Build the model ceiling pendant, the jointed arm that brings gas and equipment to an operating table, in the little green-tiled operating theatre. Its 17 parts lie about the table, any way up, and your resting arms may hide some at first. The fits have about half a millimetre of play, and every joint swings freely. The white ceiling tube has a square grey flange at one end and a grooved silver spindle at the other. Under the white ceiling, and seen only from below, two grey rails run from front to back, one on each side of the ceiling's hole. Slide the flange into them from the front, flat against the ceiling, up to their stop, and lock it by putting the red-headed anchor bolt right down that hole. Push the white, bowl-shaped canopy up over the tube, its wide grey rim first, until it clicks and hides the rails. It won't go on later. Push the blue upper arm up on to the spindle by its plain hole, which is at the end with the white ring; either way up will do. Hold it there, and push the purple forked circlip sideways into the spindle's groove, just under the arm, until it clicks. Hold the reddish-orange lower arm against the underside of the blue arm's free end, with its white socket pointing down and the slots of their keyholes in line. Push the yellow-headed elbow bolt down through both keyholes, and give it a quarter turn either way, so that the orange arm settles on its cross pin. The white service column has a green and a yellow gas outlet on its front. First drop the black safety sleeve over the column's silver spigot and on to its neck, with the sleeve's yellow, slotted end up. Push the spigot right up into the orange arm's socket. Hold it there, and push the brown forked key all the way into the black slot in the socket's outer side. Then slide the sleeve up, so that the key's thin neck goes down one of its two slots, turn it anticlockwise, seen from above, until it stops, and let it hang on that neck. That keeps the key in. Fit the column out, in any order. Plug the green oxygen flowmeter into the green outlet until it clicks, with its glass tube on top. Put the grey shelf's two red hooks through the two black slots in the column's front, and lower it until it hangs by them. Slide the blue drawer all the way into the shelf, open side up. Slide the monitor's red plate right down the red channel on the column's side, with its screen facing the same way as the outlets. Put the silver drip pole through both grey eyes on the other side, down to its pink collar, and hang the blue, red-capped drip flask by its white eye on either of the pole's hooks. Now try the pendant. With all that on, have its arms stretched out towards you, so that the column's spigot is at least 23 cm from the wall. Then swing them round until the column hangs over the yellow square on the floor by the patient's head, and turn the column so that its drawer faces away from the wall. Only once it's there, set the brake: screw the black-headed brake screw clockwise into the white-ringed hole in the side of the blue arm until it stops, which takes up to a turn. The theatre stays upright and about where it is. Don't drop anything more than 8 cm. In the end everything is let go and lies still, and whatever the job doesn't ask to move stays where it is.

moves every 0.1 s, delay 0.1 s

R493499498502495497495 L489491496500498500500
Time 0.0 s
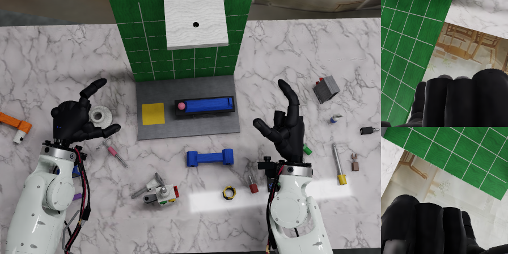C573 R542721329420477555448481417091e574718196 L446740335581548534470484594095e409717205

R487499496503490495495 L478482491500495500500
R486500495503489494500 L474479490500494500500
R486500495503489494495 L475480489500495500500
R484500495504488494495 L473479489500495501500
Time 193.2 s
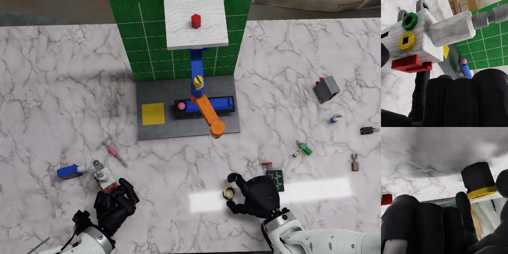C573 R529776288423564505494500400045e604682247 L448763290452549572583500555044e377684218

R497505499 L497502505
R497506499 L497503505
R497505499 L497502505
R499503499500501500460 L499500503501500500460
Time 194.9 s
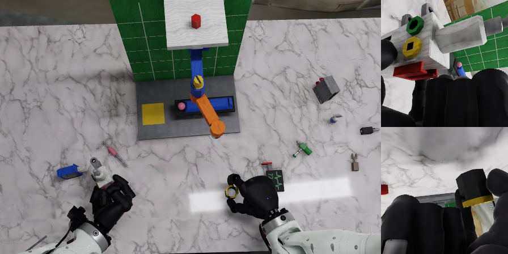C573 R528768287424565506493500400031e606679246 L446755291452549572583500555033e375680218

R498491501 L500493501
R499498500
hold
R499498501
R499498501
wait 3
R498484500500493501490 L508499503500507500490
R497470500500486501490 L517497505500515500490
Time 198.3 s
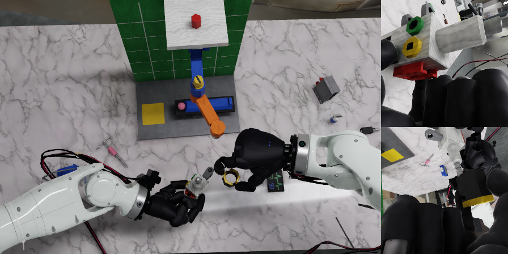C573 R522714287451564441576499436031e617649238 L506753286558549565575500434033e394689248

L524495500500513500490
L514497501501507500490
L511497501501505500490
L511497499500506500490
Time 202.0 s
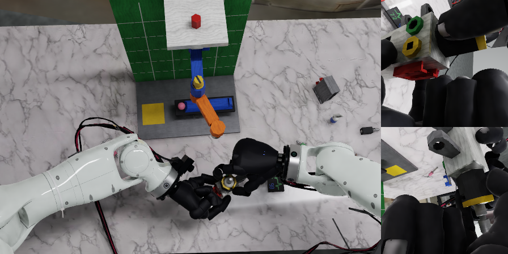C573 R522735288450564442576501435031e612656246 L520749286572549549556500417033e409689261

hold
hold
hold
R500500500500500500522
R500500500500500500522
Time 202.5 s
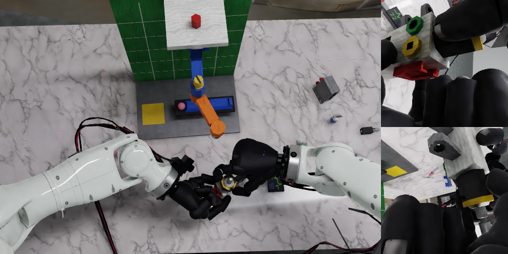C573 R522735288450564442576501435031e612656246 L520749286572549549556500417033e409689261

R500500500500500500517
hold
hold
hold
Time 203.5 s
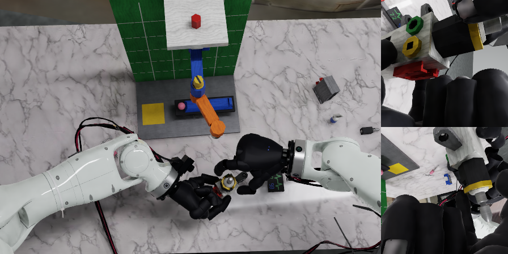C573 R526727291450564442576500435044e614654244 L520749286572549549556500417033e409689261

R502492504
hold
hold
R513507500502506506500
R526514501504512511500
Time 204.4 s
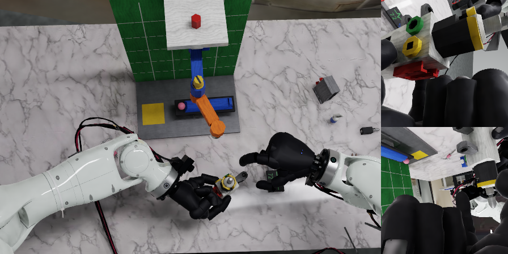C573 R540731294425554462556522420044e617659236 L520749286572549549556500417033e409689261

R530521499501516510500
R529520498500516510500
R528520499499517510500 L504504510501493500490
R527520498499517509500 L508508520502485500490
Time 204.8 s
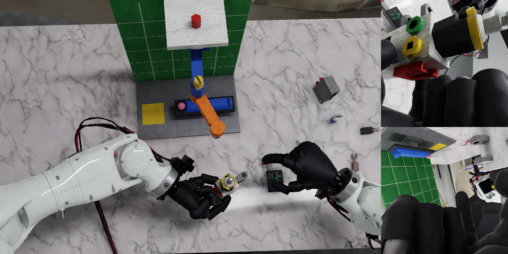C573 R552737295410541483531530410043e617665235 L520750287570548552559501419033e408689260

R526519498499517508495e498520493 L500510521501482499490
R525518498498517508495e498521490 L491510518501482499490
R525516500498518508500 L483509520501481500490
R524516500498518508500 L482506520501482500490
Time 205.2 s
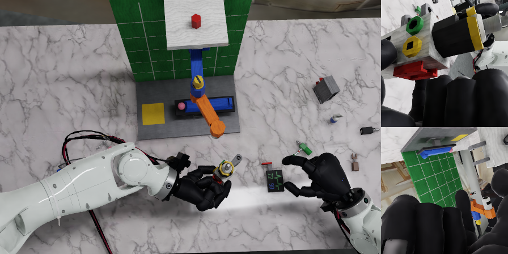C573 R562743295405529506503531405038e616672232 L518753296555547570578502437033e406691257

R522515499497517507500 L485501525502482499490
R522515499496517506500 L489498530502482499490
R523514500496519506496 L496489531501486499490e499494504
R524513500496519506500 L501481529501490500490e502490510
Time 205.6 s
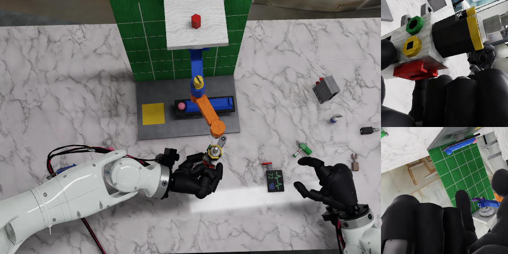C573 R572749296407521529476525406036e615677228 L513753307537545581591502458033e402692254

R522513499496519505500 L502485518502496500490
R521512500495519504500 L502493506
R519512500494518504500
R518511500494518504500
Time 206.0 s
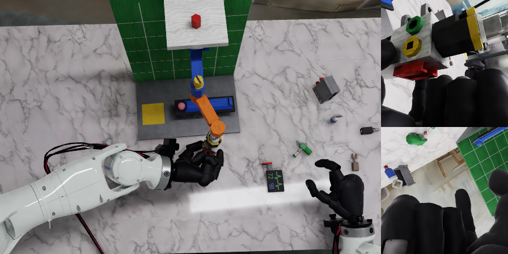C573 R581754297417519552450516415034e615681223 L513749312534544583592503461033e403690256

R518511500494518503500e500505487
R518511500493518503500e500505486
R520511500493518502500
R519510501493518501500
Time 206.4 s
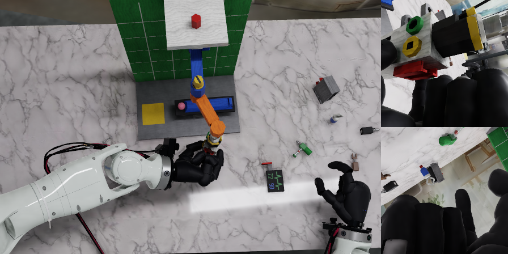C573 R590758297433523570429507430034e615682220 L513749312534544583592503461033e403690256

R518510501492518501500
R516510501492517501500
R516510501491517500500e499503491
R516509502491517499500e499505491
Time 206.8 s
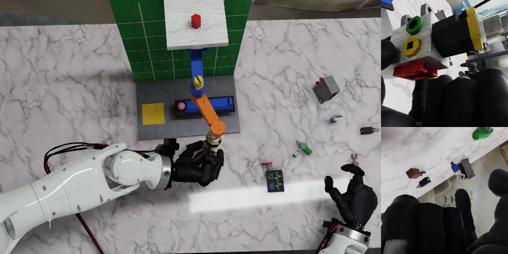C573 R598763298453533582414500450034e615682219 L513749312534544583592503461033e403690256

R517509502491517500500
R517509502491516499500
R516509502490516499500
R516508504490516498500
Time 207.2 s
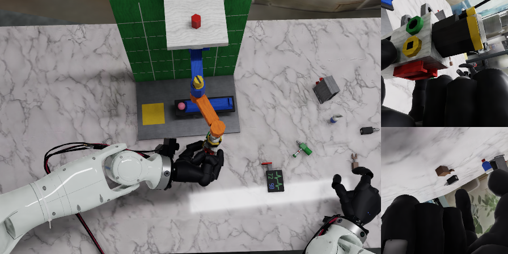C573 R606768297474547585404496473034e614684217 L513749312534544583592503461033e403690256

R508503504495509499500e496508494
R507502504495508499500e496509492
R512507499493510499500
R510505502494510499500
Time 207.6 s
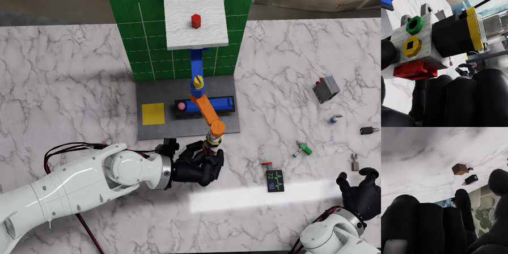C573 R611770299487555582401497487034e613687216 L513749312534544583592503461033e403690256

R507503501496506499500
R505502502497504499500
R506503501497505499500e495510494
R506503502497506499500e493512492
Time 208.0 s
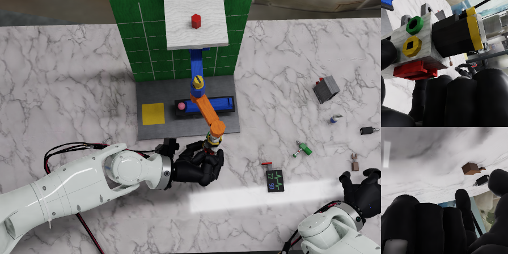C573 R613771299495560580400498495034e611689217 L513749312534544583592503461033e403690256

R507504499496506499500
R508504499496506499500
R506504500496505499500
R503502502498503500500
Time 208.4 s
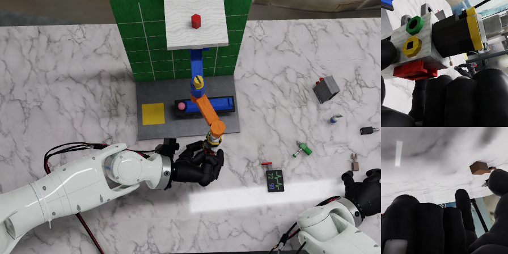C573 R616772299502564576400500502034e609692215 L513749312534544583592503461033e403690256

Re497505495
Re498503495
R500501498
hold
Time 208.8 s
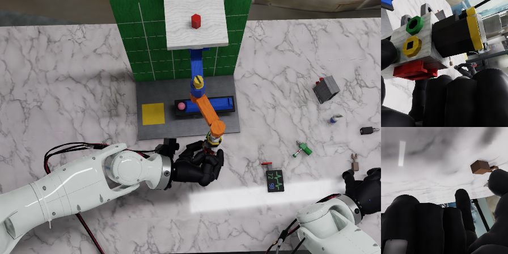C573 R616772300502564576400500503034e608694215 L513749312534544583592503461033e403690256

hold
hold
hold
L500498498499499500490
L500495496497498500490
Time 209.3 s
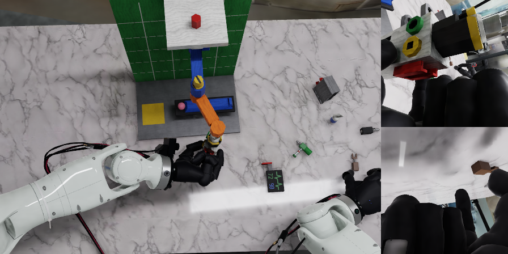C573 R616772299502565576400499504034e608694214 L513749312533544583592503461033e402690256

L500493497
L499492499
L499492500
L499492500
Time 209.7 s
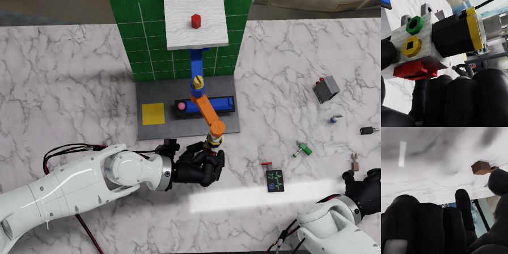C573 R616772299502565576400499504034e608694214 L513746311533546583593502463033e401689256

L500495500
L499498500
hold
hold
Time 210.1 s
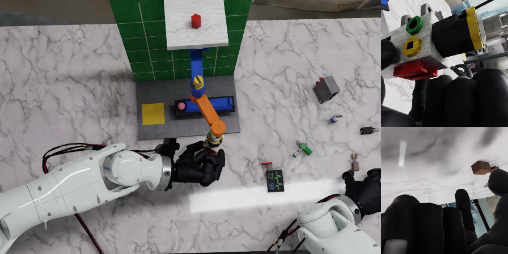C573 R616772299502565576400499504034e608694214 L513745311533546583593502463033e401688255

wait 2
L500494500501496500490
L501488500501493500490
L501490498500497499490
L501496497499502499490
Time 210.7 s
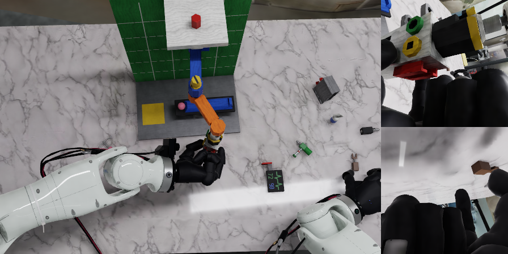C573 R616772299502565576400499504034e608694214 L514741311528545585595502468033e400688255

L499500499500504500490
L499499501500504500490
L499499501500504500490
L499499501500504500490
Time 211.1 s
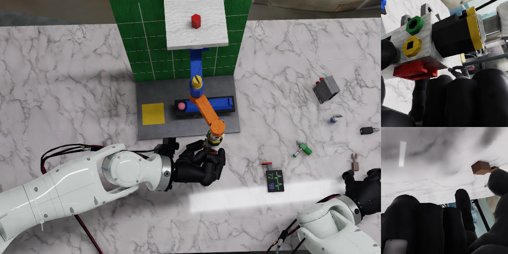C573 R616772299502565576400499504034e608694214 L513741311533545583593501463033e400687255

L500499501500504500490
L500500500500503500490
L500500500500500500490
L501500500500498500490
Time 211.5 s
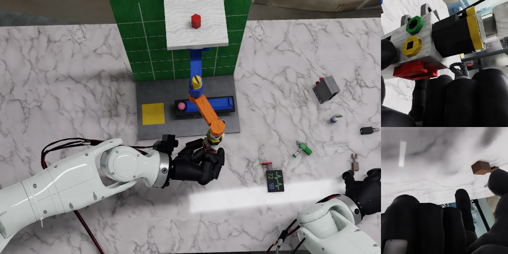C573 R616772299502565576400499504034e608694214 L513741311535545582592501460033e400687256

L501500499500497500490
L501500498500497500490
L500500498500496500490
L500500499500496500490
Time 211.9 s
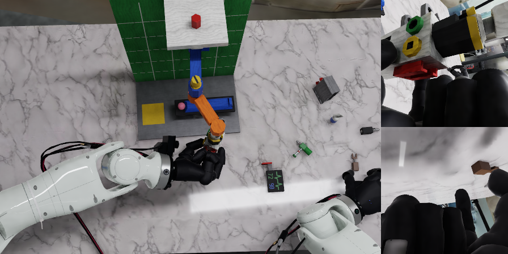C573 R616772299502565576400499504034e608694214 L513740311531545584593501464033e400687255

L500500499500496500490
L501499499500496500490
L501499499500500500490
L500499499500503500490
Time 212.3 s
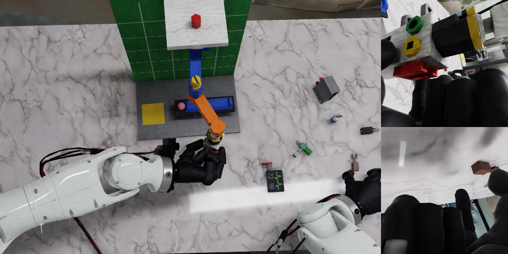C573 R616772299502565576400499504034e608694214 L514740311529545584594501467033e399687255

L499499501500504500490
L499498501500503500490
L499498502500503501490
L500498501500504500490
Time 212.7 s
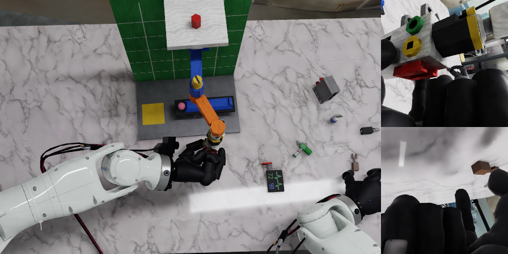C573 R616772299502565576400499504034e608694214 L513740310533546582593502462033e399687255

L500497502501501500490
L500496501
L501495499500498500490
L500495500500497500490
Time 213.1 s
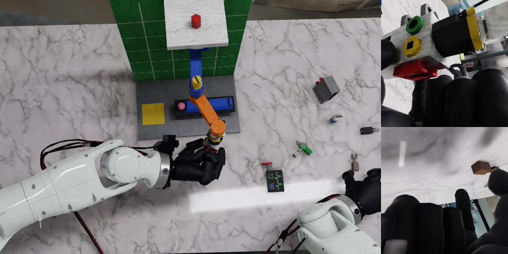C573 R616772299502565576400499504034e608694214 L513739311533546582592502462033e399686256

L500496500
hold
hold
hold
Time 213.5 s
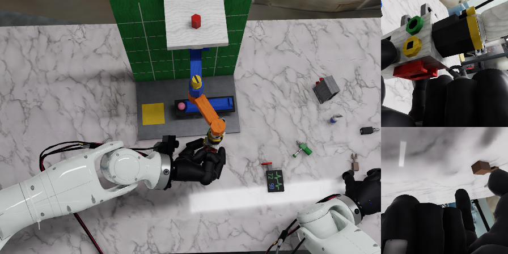C573 R616772299502565576400499504034e607695213 L513738311532546583593502463033e399686256

Re494508489
Re488516478
R501502497e483520473
R503501498e480520473
R503503495
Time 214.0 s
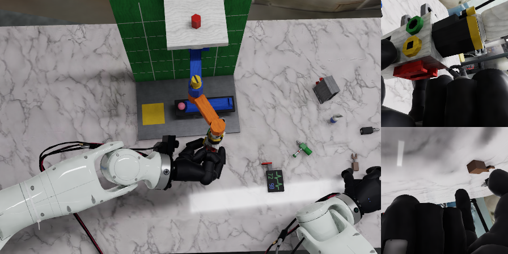C573 R615771302501563578400499502034e604699208 L513738311532546583593502463033e399686255

R504505491
R504503493
R502502496
R501501498
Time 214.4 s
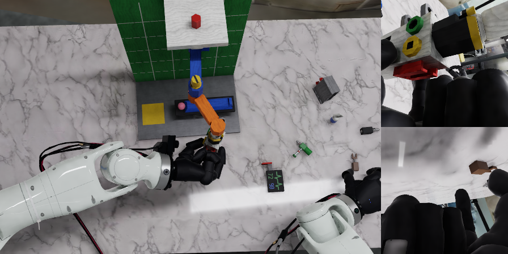C573 R616772300502564576400499504034e602701205 L513738311532545583593502463033e399686255

R501500499
hold
hold
hold
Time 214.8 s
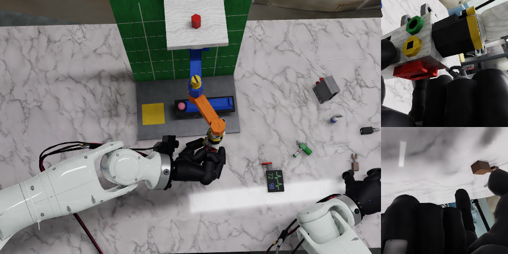C573 R616772299502565576400499504034e601702204 L513738311532545583593502463033e399686256

hold
hold
R501510511499500499500 L505500502
R501519523 L511500504
R501514519 L509500503
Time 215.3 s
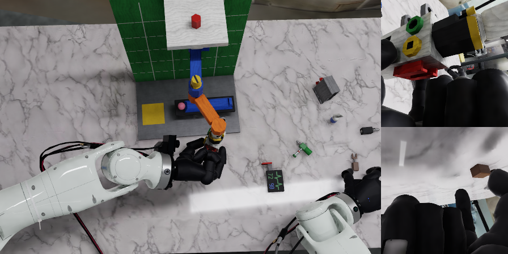C573 R616776303503566575400500504034e599704206 L515738311532546583593502463033e400686256

R501507513500501499500 L510499505
R501507510e489509509 L514499508
R499505507500501500468 L518498510
R501502502500501500468 L518499510
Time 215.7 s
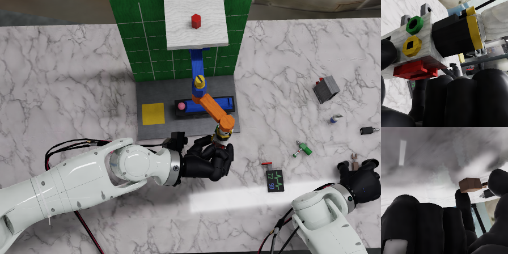C573 R616779308504565576400501504013e596707211 L520738313532546583593502464033e404687259

R503501499499501500492 L516499511
R502501499499500500492 L516499510
R501502499499500500492 L510499507
R501502499 L508499507
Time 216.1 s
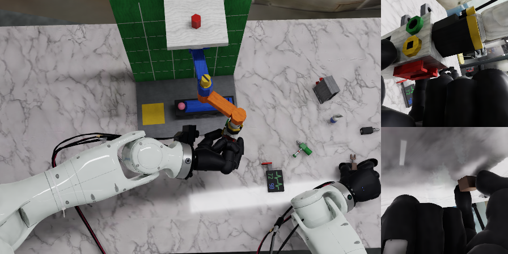C573 R616779308504565576400501505013e595707211 L526737317532546583593502464033e410688262

L508500507
L508499507
L507499505
L506499505
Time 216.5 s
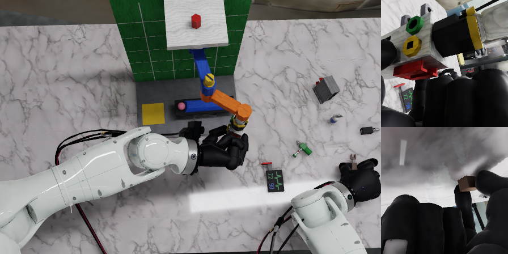C573 R616779308504565576400501505013e595708211 L528738319531546583593502464033e413689263

Re496503497 L506499505
Re496503496 L506499506
R500501498 L505498505e506495506
R500501498 L503498503e504495505
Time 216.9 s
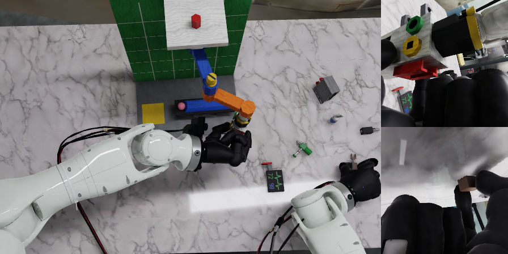C573 R616779308504565576400501505013e594708211 L530737321532546583593501464033e415688264

R500501498 L501500501
hold
hold
hold
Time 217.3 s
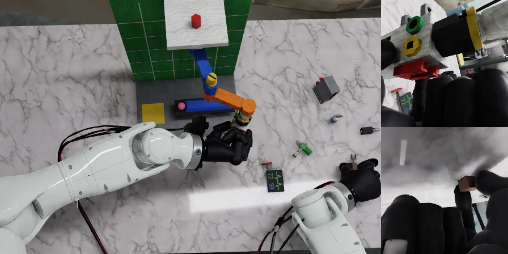C573 R616779308504566575400501505013e594708210 L530737322532546583593502464033e416688265

hold
hold
R500490500
R500478500
R500468504
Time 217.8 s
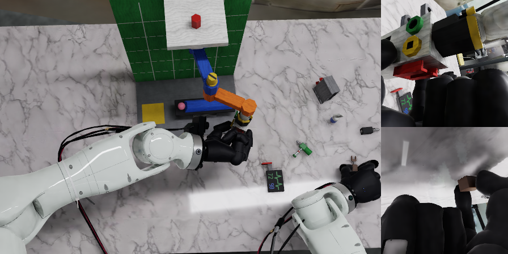C573 R616777306504568573400501505013e596707209 L530737322532546583593502463033e416687265

R500465506503500499492
R500477505
R500488505
R500494504
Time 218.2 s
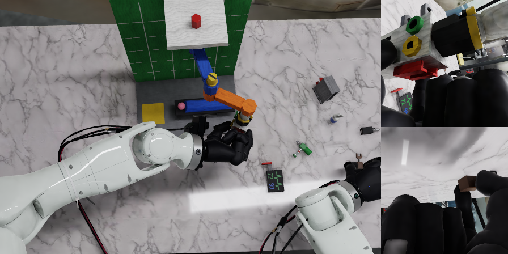C573 R616769306504567574400501505013e598705207 L530737322532546583593502463033e416687265

R501494504
R501495504
R500496503
R500498502
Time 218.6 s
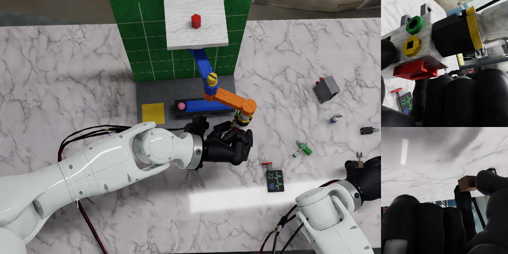C573 R616768307505566575400501505013e598705207 L530737322532546583593502463033e416687265

hold
hold
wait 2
R485488502500492500492
R471477505501484500492
